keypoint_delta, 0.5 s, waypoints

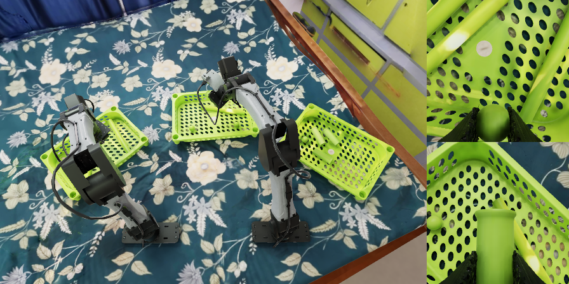R -15 801 640, -41 81 42, 65 -6 75, 26. L -455 842 465, -20 97 16, 56 -2 82, 24. Camera 966, -2 88 48, 100 2 0

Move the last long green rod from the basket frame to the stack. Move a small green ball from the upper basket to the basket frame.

R703488408524508508488509472 L645482573484500485513500522
